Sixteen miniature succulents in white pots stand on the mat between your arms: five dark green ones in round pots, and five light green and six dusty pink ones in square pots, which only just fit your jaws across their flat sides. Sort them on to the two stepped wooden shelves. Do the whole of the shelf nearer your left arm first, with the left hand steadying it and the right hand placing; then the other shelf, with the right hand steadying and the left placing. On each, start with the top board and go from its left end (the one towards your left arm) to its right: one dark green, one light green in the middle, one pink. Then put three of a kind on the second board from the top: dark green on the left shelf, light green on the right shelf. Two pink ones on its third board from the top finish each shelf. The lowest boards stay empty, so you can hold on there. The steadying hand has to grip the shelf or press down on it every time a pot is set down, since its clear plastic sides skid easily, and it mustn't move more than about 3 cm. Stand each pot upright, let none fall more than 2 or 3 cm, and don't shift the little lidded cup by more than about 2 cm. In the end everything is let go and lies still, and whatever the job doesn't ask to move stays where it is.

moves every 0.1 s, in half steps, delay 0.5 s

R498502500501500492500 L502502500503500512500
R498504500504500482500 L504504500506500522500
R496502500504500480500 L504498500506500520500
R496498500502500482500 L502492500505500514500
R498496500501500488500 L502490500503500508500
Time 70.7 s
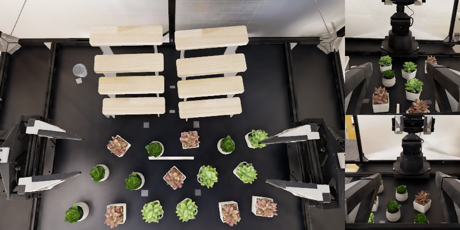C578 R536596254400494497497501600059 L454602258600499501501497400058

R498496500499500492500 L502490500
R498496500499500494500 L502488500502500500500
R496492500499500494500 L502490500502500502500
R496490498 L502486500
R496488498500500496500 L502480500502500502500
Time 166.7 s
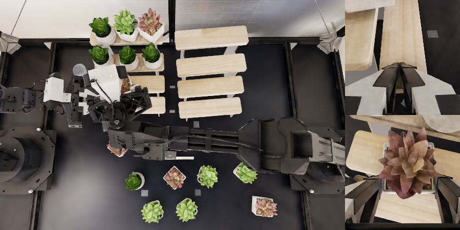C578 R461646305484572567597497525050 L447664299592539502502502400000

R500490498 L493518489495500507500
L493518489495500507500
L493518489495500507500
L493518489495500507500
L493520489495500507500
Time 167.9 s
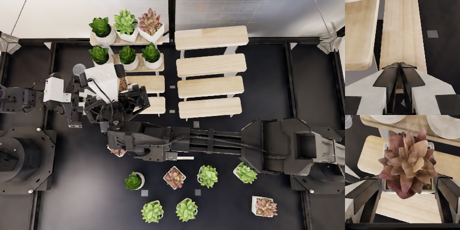C578 R459642304480571567596501528050 L447664299592539502502502400000

R507538515499504494490 L495516488495500507500
R507534515499504494490 L495516488495500507500
R505530514 L495516488497500506500
R507528515 L493516491495500507500
R507528515 L493516489495500507500
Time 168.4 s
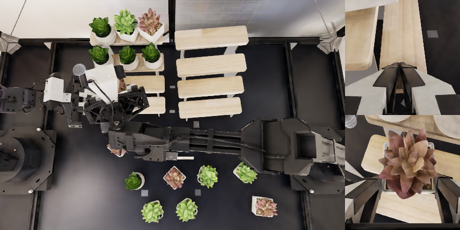C578 R458644304478571567596502529050 L447664299592539502502502400000

R505520512 L493516491495500507500
R503514508 L495516488495500507500
R500506502 L495516488497500506500
R500506500 L495516488497502506500
R500504500 L493516489495500507500
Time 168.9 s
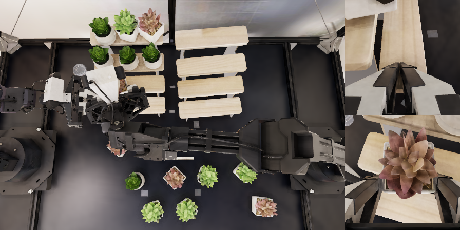C578 R459647305480571567596500528050 L447664299592539502502502400000

R500504500 L493516491495500507500
R500504500 L495516488495500507500
L495516488497500506500
L495516488497502506500
L493516489495500507500
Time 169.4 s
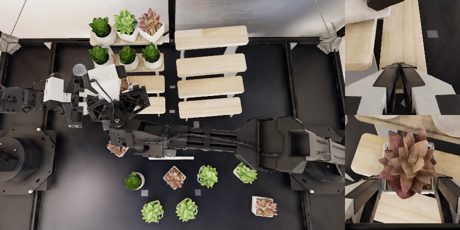C578 R459648306481571568596499527050 L447664299592539502502501400000

L493516491495500507500
L495516488495502507500
L495516488495500507500
R500502500500500500514 L495516488496502504500
R500502500500500500509 L493516491496500504500
R500502498500500500507 L493516491497500506500
R502496500 L495516488497500506500
R502496500 L495516488495500507500
R500494500 L493516489495500507500
R496476496 L493516491495500507500
R493464493 L495516490497500506500
R495454484 L495516488497500506500
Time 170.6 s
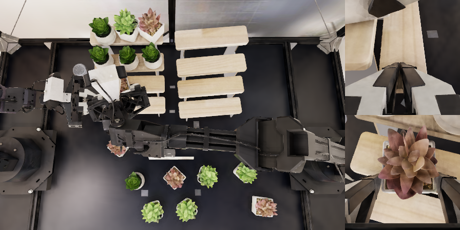C578 R459649306482572567596499527057 L447664299592539502502501400000

R498458478 L495516488495500507500
R502454472 L493516489495500507500
R503442466 L493514489497500506500
R497448448496486502500 L493514491497500506500
R494458434490478503500 L495516488495500507500
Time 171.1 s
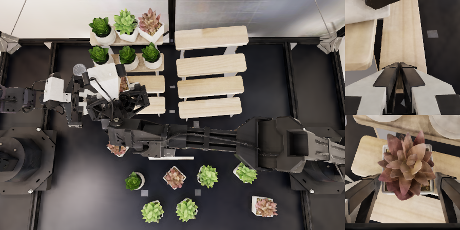C578 R459645306482571568597499526057 L447664299592539502502501400000

R489490401484458497500 L493516491494500505500
R487514371477442492500 L493516491494500505500
R487534355477434490500 L495516488495500507500
R489542350477434492500 L495516488495500507500
R495546370483442491500 L495516490497500506500
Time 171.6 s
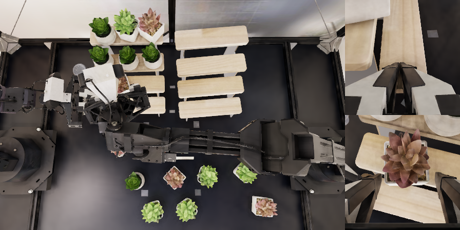C578 R460640301481573565595498530057 L447664299592539502502502400000

R496542390487450493500 L493516491495500507500
R499530418490464495500 L493516489495500507500
R499520438492474499500 L493516491497500506500
R499500462496484500500 L495516488497500506500
R498492476498492502500 L495516488494500505500
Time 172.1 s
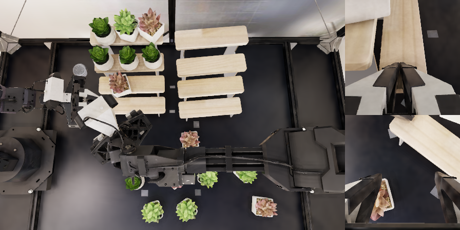C578 R459650275465584540573498568057 L447664299592539502502502400000

R497484484 L493516489495500507500
R497484484 L493516489495500507500
R497484484 L495518488495500507500
R497484484 L495516488497500506500
R497486486 L493516491495500507500
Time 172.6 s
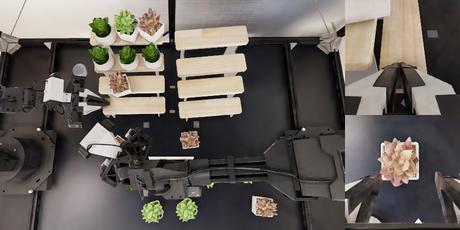C578 R459657265462587531561498579057 L447664299592539502502502400000

R497488490 L493516489495500507500
R500494496 L493516491497500506500
R500496502 L495516488497502506500
L495516488495500507500
L495516488495500507500
L493516491497500506500
R502504502 L493516491497500506500
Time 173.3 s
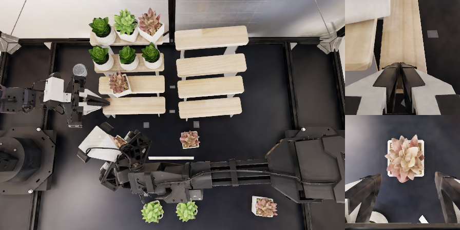C578 R459656263461587530560500580057 L447664299592539502502502400000

R496524502 L493516491495500507500
R492550505 L495516488495500507500
R491564507 L495516488497500506500
R495578508 L493516491497500506500
R499558508 L493516489495500507500
R503542510 L493516489495500507500
R503528508 L493516491495500507500
